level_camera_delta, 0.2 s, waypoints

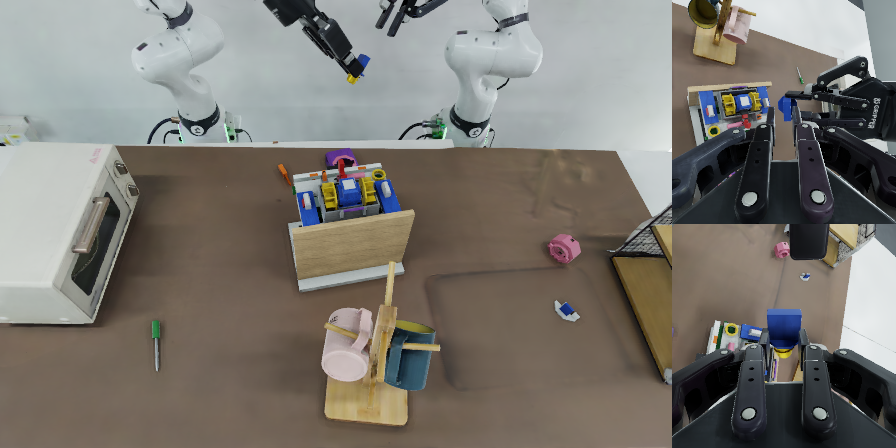R 35 407 606, 67 72 -18, 26 -46 -85, 28. L 90 351 637, -46 69 -56, -85 -52 5, 19. Camera 884, 2 81 58, 100 -2 0

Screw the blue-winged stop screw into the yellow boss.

R515484491495498496473 L498498500501500500499
